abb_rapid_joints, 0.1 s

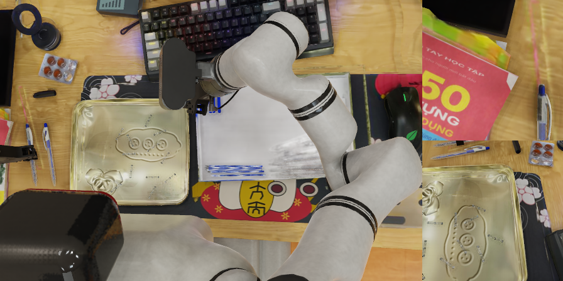R joints 36 106 -96 -98 -117 -97 135, 292 -44 89, 0 49 -87, 100 0 0, 31. L joints -7 -67 119 118 -60 -81 -53, 179 328 12, 0 0 -100, 21 -98 0, 8. Camera 141 -208 854, 8 16 -98, 1 -99 -16
T_ROB_R: MoveAbsJ [35.7,106.0,-96.2,-98.2,-116.8,-97.1,134.9], vmax, fine, tool0;
T_ROB_R: g_MoveTo 30.9;
T_ROB_L: MoveAbsJ [-6.6,-66.7,119.1,117.8,-59.8,-81.1,-52.7], vmax, fine, tool0;
T_ROB_L: g_MoveTo 7.9;

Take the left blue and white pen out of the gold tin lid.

T_ROB_R: MoveAbsJ [43.1,113.5,-100.6,-92.6,-123.1,-92.6,139.3], vmax, fine, tool0;
T_ROB_R: g_MoveTo 30.5;
T_ROB_L: MoveAbsJ [-6.5,-66.7,119.1,117.8,-59.8,-81.0,-52.6], vmax, fine, tool0;
T_ROB_L: g_MoveTo 0.0;
